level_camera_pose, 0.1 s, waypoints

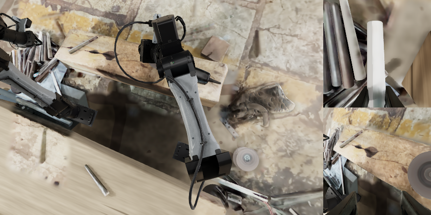R -115 607 273, -55 69 46, 82 55 15, 45. L -734 864 447, 12 97 22, 99 -13 3, 17. Camera 872, -10 99 12, 99 10 0
R471652318445569546582555515045 L317716362512597522599487503017

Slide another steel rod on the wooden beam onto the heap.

R485663312459582541590543504044 L307716365516595526599483500000
